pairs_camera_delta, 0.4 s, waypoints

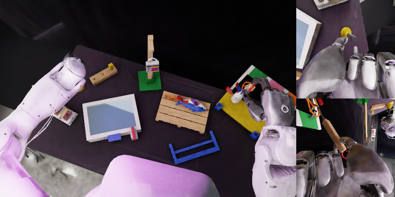R 337 -35 733, -21 -47 86, -57 77 29, 16, tips -47 -81 193, -46 -107 194, -27 -77 97, -7 -80 91, 11 -88 81. L -334 -105 998, -50 31 81, -5 -94 33, 35, tips -50 73 194, -49 116 194, -27 77 97, -6 80 92, 12 87 83. Camera 1032, 0 -34 -94

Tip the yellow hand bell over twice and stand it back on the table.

R: position x=+0 y=+3 z=+7 rotation rx=-0.1 ry=-0.1 rz=-0.1 grip=-16 thumb thumb_x=+0 thumb_y=+1 thumb_z=+0 index index_x=+0 index_y=+1 index_z=+0 | L: position x=+0 y=+0 z=+0 rotation rx=+0.0 ry=+0.0 rz=+0.0 grip=+2 thumb thumb_x=+0 thumb_y=+0 thumb_z=+0 index index_x=+0 index_y=-1 index_z=+0
